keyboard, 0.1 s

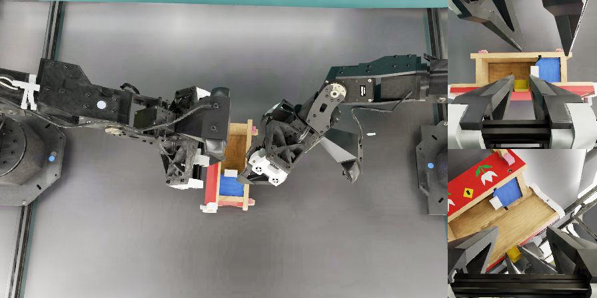R 36 645 135, -52 77 -37, -26 -56 -79, 55. L -15 640 161, 61 79 -4, -7 0 -100, 16. Camera 812, -1 97 25, 100 1 0

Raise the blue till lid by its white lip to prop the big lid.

R> a4 f12 i3 q4 L> x2
